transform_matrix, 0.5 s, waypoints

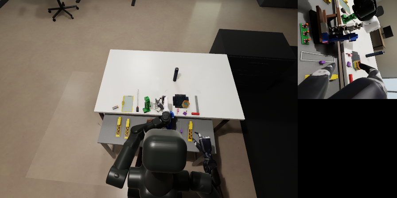R 311 -257 173, 72 55 -42, 56 -12 82, 46, tips -10 79 175, -10 141 187, -17 88 124, -37 96 123, -56 103 119. L 610 5 150, 60 76 -26, 79 -62 0, 23, tips -10 97 165, -12 147 168, 6 108 114, 22 106 114, 43 109 112. Camera -90 49 1281, 53 3 -85, 6 -100 1
right matrix: -0.397 0.563 0.725 0.311 0.828 -0.121 0.547 -0.257 0.396 0.817 -0.418 0.173; gripper: 0.046; thumb: -0.010 0.079 0.175; index: -0.010 0.141 0.187; middle: -0.017 0.088 0.124; ring: -0.037 0.096 0.123; little: -0.056 0.103 0.119
left matrix: 0.164 0.786 0.596 0.610 0.203 -0.618 0.760 0.005 0.965 -0.004 -0.261 0.150; gripper: 0.023; thumb: -0.010 0.097 0.165; index: -0.012 0.147 0.168; middle: 0.006 0.108 0.114; ring: 0.022 0.106 0.114; little: 0.043 0.109 0.112

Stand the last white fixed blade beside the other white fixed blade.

right matrix: -0.399 0.561 0.726 0.311 0.827 -0.122 0.549 -0.257 0.396 0.819 -0.415 0.173; gripper: 0.051; thumb: -0.010 0.080 0.174; index: -0.010 0.139 0.187
left matrix: 0.164 0.786 0.596 0.610 0.203 -0.618 0.760 0.004 0.965 -0.004 -0.261 0.178; gripper: 0.000; index: -0.012 0.148 0.169
